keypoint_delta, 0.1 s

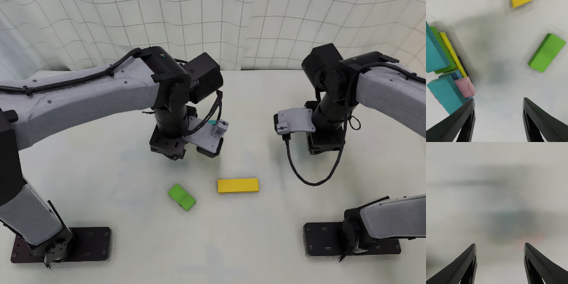R 236 635 304, 0 100 0, -2 0 100, 54. L -69 613 282, 0 100 0, -26 0 -96, 55. Camera 716, 1 90 43, 100 -1 0

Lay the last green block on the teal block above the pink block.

R500500500500500496500500505 L496493472496502504521497505
